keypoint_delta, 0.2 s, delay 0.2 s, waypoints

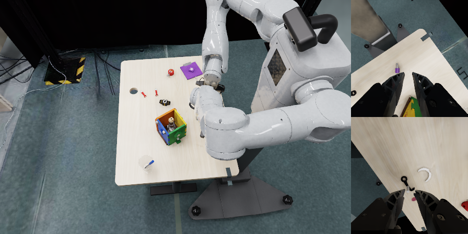R 177 998 734, 2 98 19, -95 -4 32, 27. L 163 952 459, 22 97 -13, -50 -1 -87, 17. Camera 1071, 0 86 50, 100 0 0

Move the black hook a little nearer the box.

R497504500511494513519498509 L499499500503501504498501497
